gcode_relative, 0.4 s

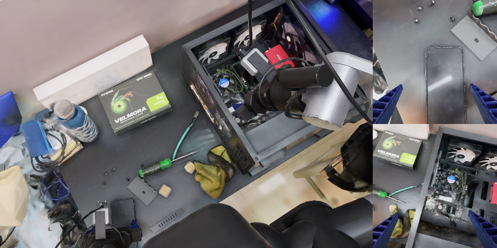R 341 -330 332, 54 13 -83, 24 -97 0, 103. L 258 146 59, 48 -21 -85, -41 -91 0, 103. Camera 140 -31 1095, 26 -15 -95, -51 -86 0

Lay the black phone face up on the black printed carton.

T2 G91 G1 X-14.9 Y-6.2 Z-12.9 A-0.9 B-2.8 C0.1 S91.7
